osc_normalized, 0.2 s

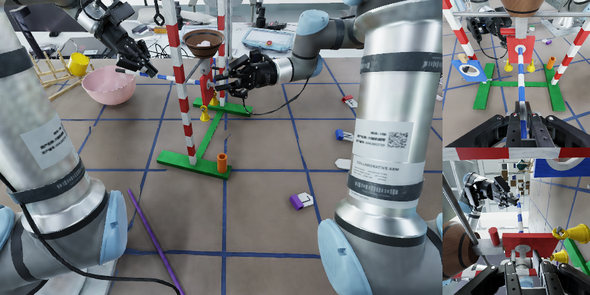R 478 16 200, -32 95 0, -1 0 -100, 31. L 518 218 213, -19 -68 -71, -96 26 0, 11. Camera -133 -7 579, 68 2 -73, 2 -100 -2

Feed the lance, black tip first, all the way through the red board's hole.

[0.000, 0.000, 0.000, 0.000, 0.000, 0.000, 0.27, 0.006, 0.013, 0.000, 0.000, 0.000, 0.000, 1.00]
